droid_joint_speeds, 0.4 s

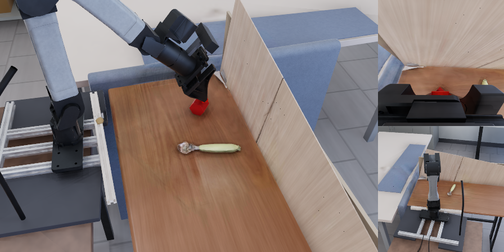R joints 17 89 38 6 9 9, 348 88 64, 72 6 -70, 8 -100 -1, 44. Camera 170 -684 705, 13 71 -70, 98 -19 0

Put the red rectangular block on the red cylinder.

[0.01, 0.00, 0.00, 0.00, 0.00, 0.00, 1.00]
